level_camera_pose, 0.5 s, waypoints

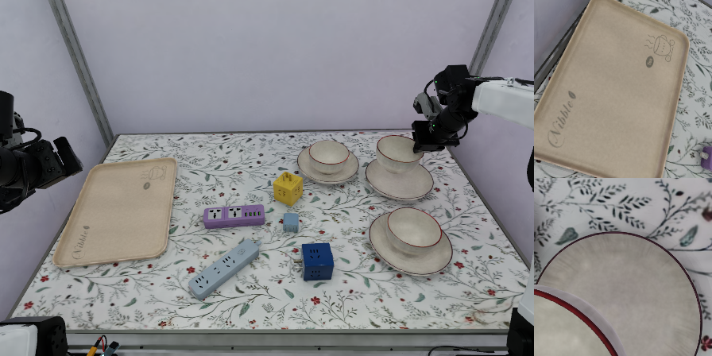R 380 525 693, -12 89 44, 99 9 8, 6. L -403 394 460, -10 72 69, 87 -27 41, 94. Camera 654, -2 66 75, 100 2 0
R595631423488589544599509508006 L399599365490572569587473541094

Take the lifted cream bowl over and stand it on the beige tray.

R576625411488588547599510507000 L409600366498576565593478529041
